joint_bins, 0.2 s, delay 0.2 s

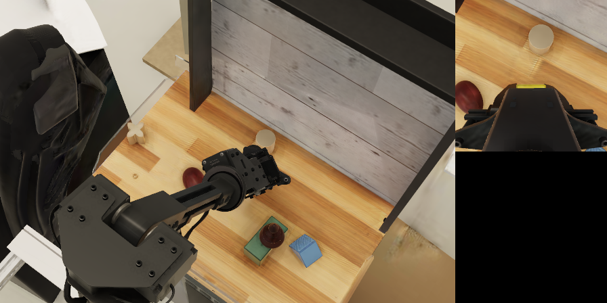R joints -3 11 39 34 23 -59, 312 20 42, 34 18 -92, 46 -89 0, 29. Camera 14 -150 853, 35 25 -90, 58 -82 0

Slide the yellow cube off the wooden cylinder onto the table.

128 129 128 132 126 124 59
